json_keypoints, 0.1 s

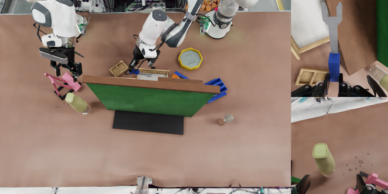R 495 -372 271, 55 -23 -81, -33 -94 5, 85. L 382 -67 164, 24 -42 -88, 85 -34 39, 17. Camera 870 30 1042, -34 -1 -94, 0 100 -2
{"right": {"points": [429.9, -344.4, 367.9, 512.4, -322.8, 268.5, 478.2, -421.9, 274.1]}, "left": {"points": [353.9, -16.7, 268.9, 398.4, -73.0, 170.9, 366.5, -60.2, 156.3]}}

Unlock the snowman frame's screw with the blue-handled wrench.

{"right": {"points": [430.1, -344.4, 368.1, 512.6, -322.6, 268.7, 478.4, -421.8, 274.2]}, "left": {"points": [382.4, 39.1, 247.7, 397.6, -18.6, 143.1, 377.8, -15.4, 140.4]}}
